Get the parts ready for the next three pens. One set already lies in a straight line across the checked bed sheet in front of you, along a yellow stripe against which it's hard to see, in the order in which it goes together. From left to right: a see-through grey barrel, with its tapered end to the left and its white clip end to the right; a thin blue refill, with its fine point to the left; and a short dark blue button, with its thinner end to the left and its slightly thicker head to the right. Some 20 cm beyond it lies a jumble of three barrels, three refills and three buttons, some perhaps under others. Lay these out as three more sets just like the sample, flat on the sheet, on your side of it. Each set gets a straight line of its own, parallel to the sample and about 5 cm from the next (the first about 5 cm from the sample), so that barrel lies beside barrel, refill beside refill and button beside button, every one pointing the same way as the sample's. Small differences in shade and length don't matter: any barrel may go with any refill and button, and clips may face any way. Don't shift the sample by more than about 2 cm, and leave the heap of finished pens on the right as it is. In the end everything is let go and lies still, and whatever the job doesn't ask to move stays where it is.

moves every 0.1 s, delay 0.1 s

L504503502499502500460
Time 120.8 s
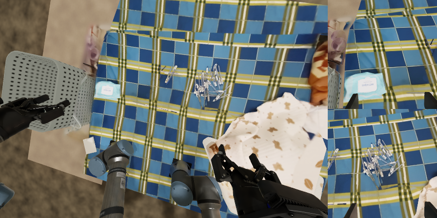C598 R544587219514586549596500472088 L391589261512587548597501475088

L508506503498503500460
L524521511495510501460
L539535518493517502490
L557550526490524504460
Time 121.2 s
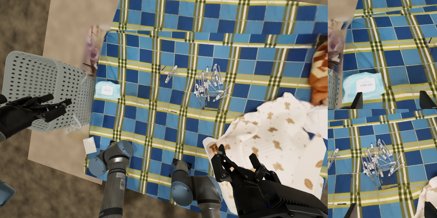C598 R544587219514586549596500472088 L393591262513588546596500472071

L569561531488530505467
L578568534486533507481
L583572536486535508483
L585575537486536510489
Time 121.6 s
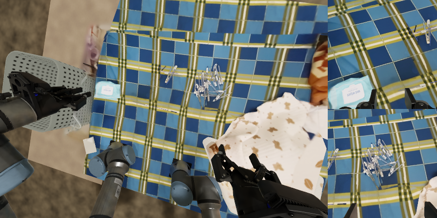C598 R544587219514586549596500472088 L408604269519592534587500451038

L586574538487537511500
L586575538488537512500
L586575538489537513500
L586575538490537514500
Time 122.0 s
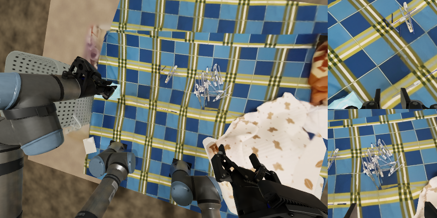C598 R544587219514586549596500472088 L431624279518597516566500425030

L586575538491537514500
L586575538492537515500
L586575538493537515500
L586576538494537516500
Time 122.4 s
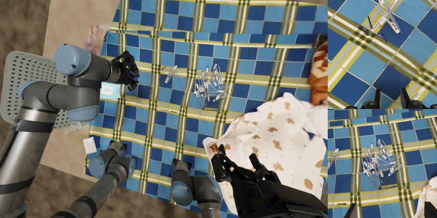C598 R544587219514586549596500472088 L451641288509599504540500408030

L585576539496537516500
L584575539497536517500
L583574539498536517500
L575566534499532515500
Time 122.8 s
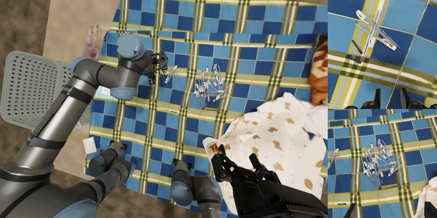C598 R544587219514586549596500472088 L469657296498600500514500401030

L566559530500528513500
L549544522500521510500
L535531515500515507500
L521519509500509504500
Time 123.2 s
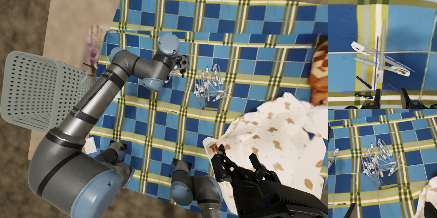C598 R544587219514586549596500472088 L485671303487599501490500400030

L512511505500505502500
L506506502
L503503501
L502502501
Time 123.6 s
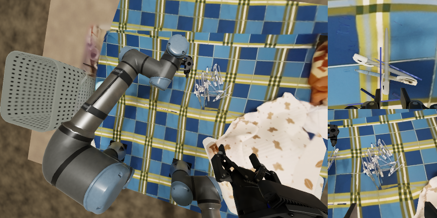C598 R544587219514586549596500472088 L489675304484599502484500401030

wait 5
L496499501
L492499502
L484502505500501498500
L475506508
L476509508
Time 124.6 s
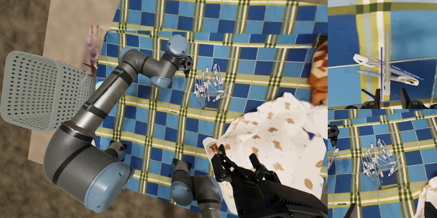C598 R544587219514586549596500472088 L488675305485599502484500401030

L479512507500501497500
L485521504
L491528502
L495532501
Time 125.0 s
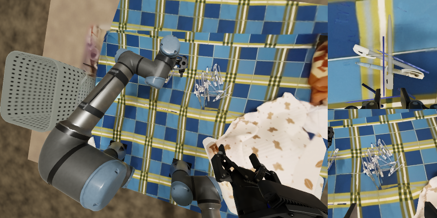C598 R544587219514586549596500472088 L483679307487599503483500402030

L497535500
L498531500
L498525500
L498518499
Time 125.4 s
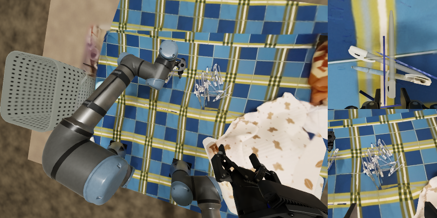C598 R544587219514586549596500472088 L482687307487599503482501402030

L498513499
L498508499
L498505499
L499503500
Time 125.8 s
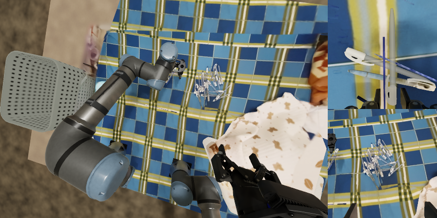C598 R544587219514586549596500472088 L482689307487599503482501402030

L499502500
hold
hold
hold
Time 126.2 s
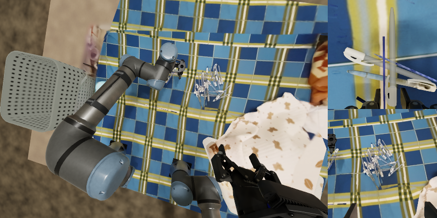C598 R544587219514586549596500472088 L482690307487599503483500402030

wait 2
L500500499500499501469
L500500499500499501469
L500500499500499501469
hold
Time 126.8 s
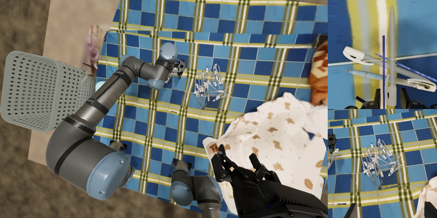C598 R544587219514586549596500472088 L482690307487599502483500401021

L501499500500500500479
L501499501500500500489
L501497501500500500489
L500495501500501500489
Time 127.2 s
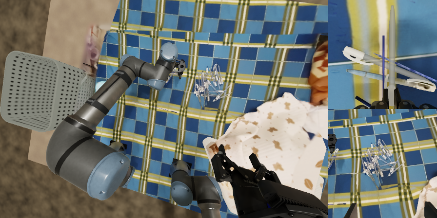C598 R544587219514586549596500472088 L482690307487599502484500401011

L500488500
L500481500
L500477500
L500474501
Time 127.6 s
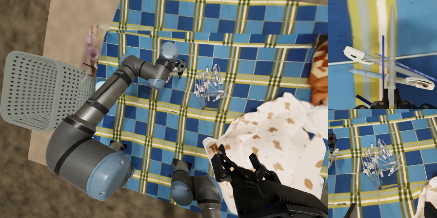C598 R544587219514586549596500472088 L482688307486599502483500401011

L500478500
L500482500
L500487500
L500491500
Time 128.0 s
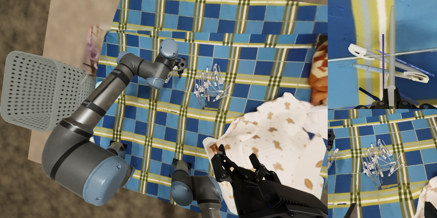C598 R544587219514586549596500472088 L482683307486599502483500401011

L500494501
L500496501
L500497501
hold
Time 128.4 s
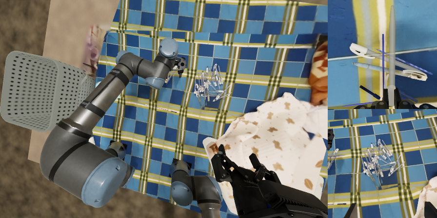C598 R544587219514586549596500472088 L482682307486599502483500402011

hold
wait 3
L498501497500496499490
L496501494500492499490
L489501481500475499490
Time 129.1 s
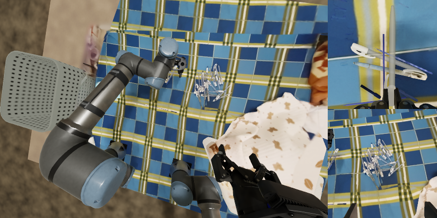C598 R544587219514586549596500472088 L482681307487599502484500401011

L482501468500460498490
L474501455500443498490
L468501445500431497490
L465501439501423497490
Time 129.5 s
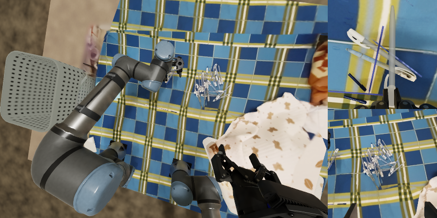C598 R544587219514586549596500472088 L477681299489599498519500402011

L463501435501419497490
L462501434502417497490
L462501433502416498490
L462501433503415498490
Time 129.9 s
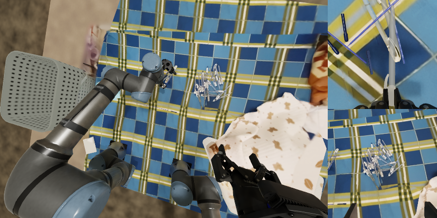C598 R544587219514586549596500472088 L469681286494600494570500429011

L462501433503415499490
L462501433503415499490
L462501432503415500490
L462503432503415501490
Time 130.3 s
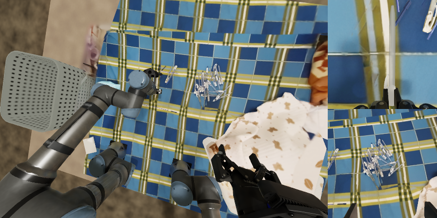C598 R544587219514586549596500472088 L459681269500600494600500501011

L461506432503415501490
L462511433503416502490
L462516434503417502490
L466521441502425502490
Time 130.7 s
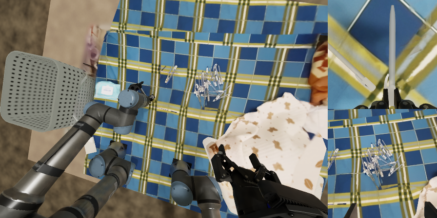C598 R544587219514586549596500472088 L450683253502600498576500565011

L469525448502434502490
L477524461501451502490
L483523473500466502490
L490519483500479501490
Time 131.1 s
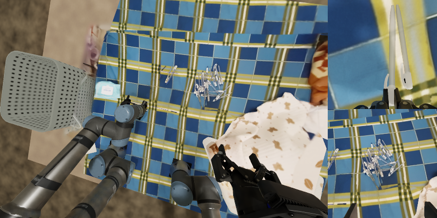C598 R544587219514586549596500472088 L443688241501600500534500594011

L494515490500488501490
L497511495500494500490
L498509497
L499506498500499500519
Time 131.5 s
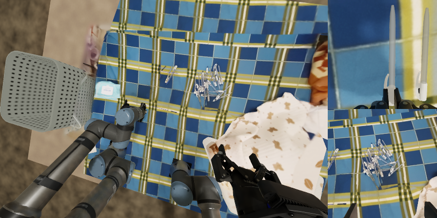C598 R544587219514586549596500472088 L441691240500600500525500597011

L499504498500499500520
L499503498499500500520
L499502498499500500520
L499501499499500501516
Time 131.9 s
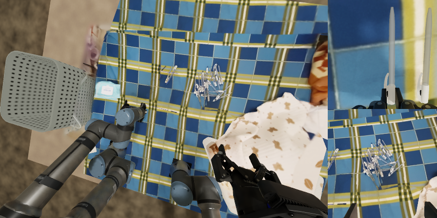C598 R544587219514586549596500472088 L441692239501600500524499597022

hold
hold
hold
hold
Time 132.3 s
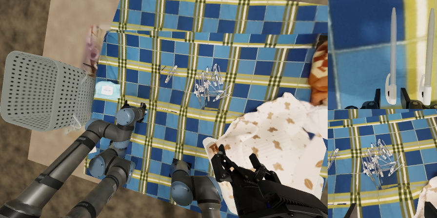C598 R544587219514586549596500472088 L441692239500600499524501597031

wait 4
L500494500
L500489500
L504481504
L507474507
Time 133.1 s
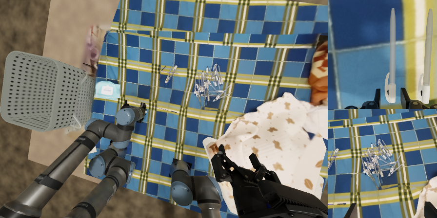C598 R544587219514586549596500472088 L441691239500600500524501597031

L521474524500499499484
L534475539500499499484
L548481556500498498484
L559487568
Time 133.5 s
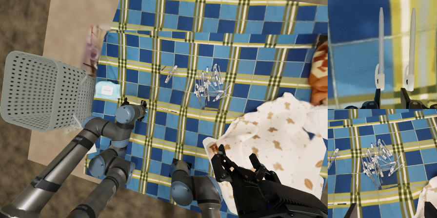C598 R544587219514586549596500472088 L446684246500600500524500597022

L566492576500498498492
L570496581
L572499583500498499500
L573501584
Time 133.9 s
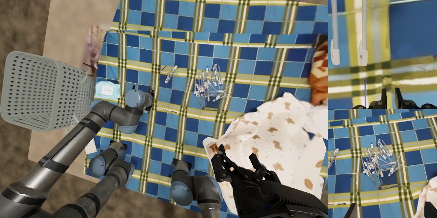C598 R544587219514586549596500472088 L460682261501600500522500598015

L574501584499498499500
L574502584499497499500
L573502583499497498500
L572502582500497498500
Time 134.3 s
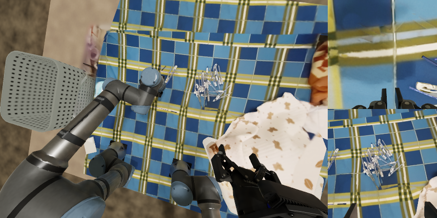C598 R544587219514586549596500472088 L478682282502600500521500598015

L564502573
L557502565
L542502548
L529502533
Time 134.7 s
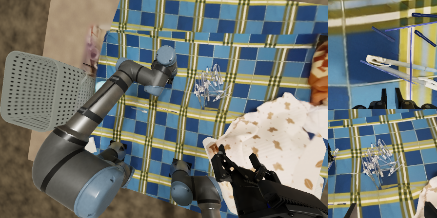C598 R544587219514586549596500472088 L495682301503600500518499598015

L517501520
L509501510
L505501505
L502501502
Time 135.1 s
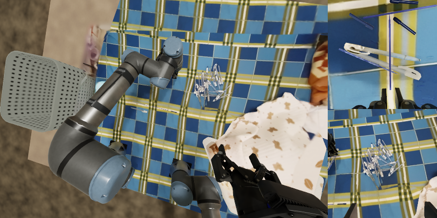C598 R544587219514586549596500472088 L499682306504600500518499598015

hold
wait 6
L500508500
L500515500
L500522500
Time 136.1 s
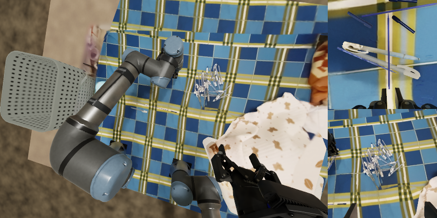C598 R544587219514586549596500472088 L500683306504600500518499598015

L500527499
L500524499
L500520499
L500515500
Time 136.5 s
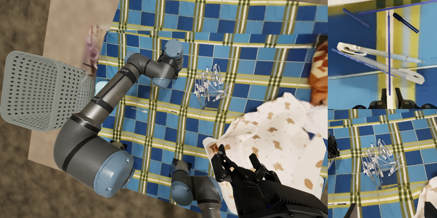C598 R544587219514586549596500472088 L500688306504600500518500598015

L500511500
L500507500
L500504500
L500502500
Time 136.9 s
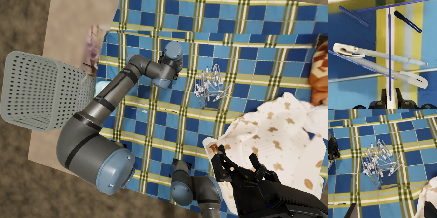C598 R544587219514586549596500472088 L500691306504600500518500598015

hold
hold
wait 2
L500500499499500500485
L500500499499499500485
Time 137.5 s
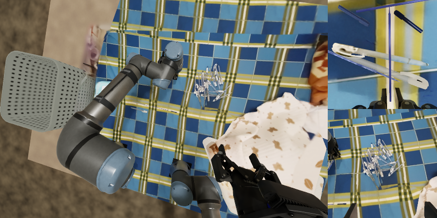C598 R544587219514586549596500472088 L500692306504600500518500598015

L500500499499500500485
hold
L500499501500500500494
hold
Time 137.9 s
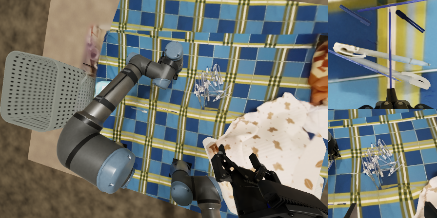C598 R544587219514586549596500472088 L500692306504600499518500598001

L500498501
L500496501
L499489501
L499482500
L499477500
L500474501
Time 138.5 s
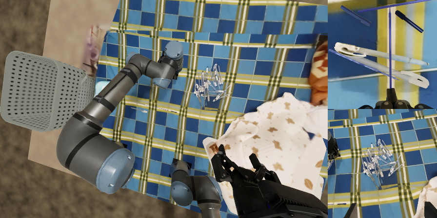C598 R544587219514586549596500472088 L500690306503600499518501598001

L500478501
L500482501
L500487501
L500491501
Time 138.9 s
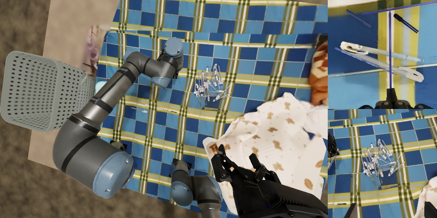C598 R544587219514586549596500472088 L500685306503600499518501598001

L500494501
L500496500
L500497500
hold
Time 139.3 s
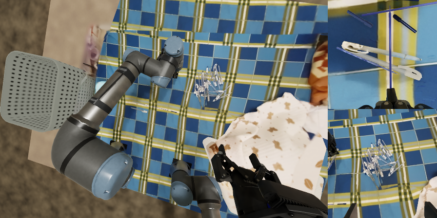C598 R544587219514586549596500472088 L500684306504600499518500598001

hold
hold
hold
hold
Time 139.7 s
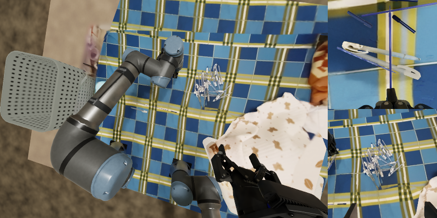C598 R544587219514586549596500472088 L500683306504600499518500598001

L499501495
L497501490
L491501468500501501498
L486500447
L480500424500503501498
L475500407500503501498
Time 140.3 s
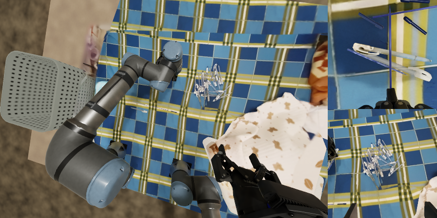C598 R544587219514586549596500472088 L497683298503600499519500598001

L472500397500504501498
L470500391500504501498
L469502388500504501498
L468504386500504502498
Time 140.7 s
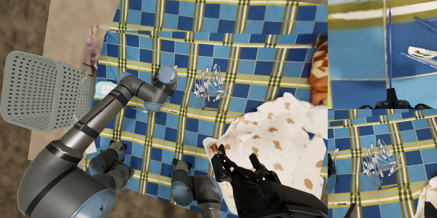C598 R544587219514586549596500472088 L491683277502600499521500598001

L468509387500503502498
L468514388500503502498
L472519400501503501498
L475522411
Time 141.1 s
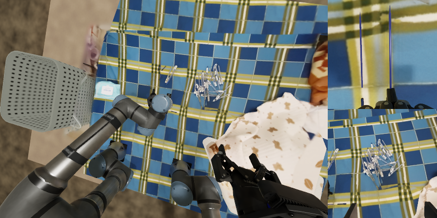C598 R544587219514586549596500472088 L483685247501600499524501597001

L481522434
L487521454
L492517472
L496514485
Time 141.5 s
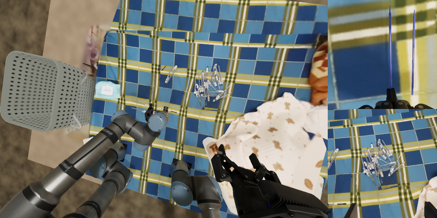C598 R544587219514586549596500472088 L478691231501600500526500597001

L498510492
L499507496
L500505498499500501519
L500503499499500501519
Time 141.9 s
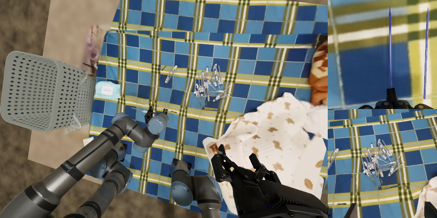C598 R544587219514586549596500472088 L478693230501600500526500597001

L500502499499500501519
L500501500500500500519
L500500500500500500510
hold
